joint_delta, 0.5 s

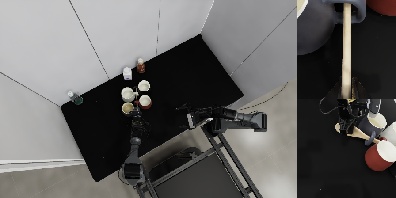R joints 47 49 -50 12 43 -41, 157 -84 264, 40 71 -58, 91 -25 32, 99. L joints -34 91 -51 9 29 -11, 308 121 48, 37 -18 -91, -48 -88 -2, 6. Camera 63 186 1414, 24 -15 -96, -52 -85 0

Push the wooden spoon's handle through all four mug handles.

R500500500500500500501 L509559418478523528494
